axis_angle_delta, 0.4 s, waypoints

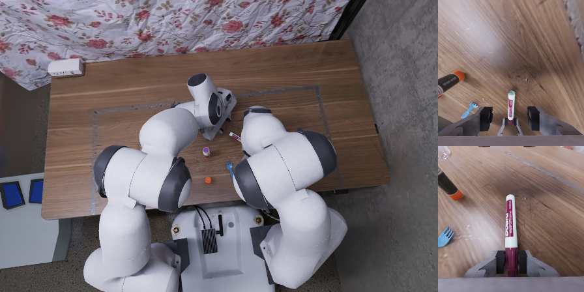R 404 -194 33, 30 32 -90, 73 -68 1, 16. L 491 -91 99, -27 -30 -91, 76 -65 -1, 45. Camera 75 -7 1195, 29 -4 -96, -15 -99 0

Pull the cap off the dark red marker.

right position: 2.9 -4.4 -1.0; rotation: 0.01 0.07 1.00 2.6; gripper: 1.0
left position: 0.2 -6.8 -4.7; rotation: -0.22 -0.78 0.58 0.2; gripper: 4.5
